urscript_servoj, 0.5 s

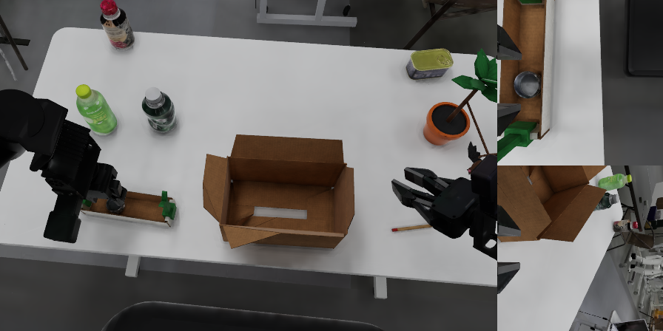R joints -14 -76 45 -110 -55 4 15, 438 -233 211, 55 67 -50, 77 -64 0, 28. L joints -42 55 -58 -80 -60 -63 -52, 371 334 79, 0 0 -100, -2 100 0, 47. Camera 140 4 896, 39 6 -92, 15 -99 0
servoj([-0.2384, -1.3197, 0.7812, -1.9157, -0.9632, 0.0660, 0.2661]) # right
rq_move(189) # right
servoj([-0.7368, 0.9589, -1.0171, -1.4049, -1.0490, -1.1030, -0.9025]) # left
rq_move(144) # left

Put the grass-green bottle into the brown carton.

rq_move(192) # right
servoj([-0.4590, 1.1777, -0.8502, -1.8946, -0.7803, -0.1966, -1.2267]) # left
rq_move(142) # left
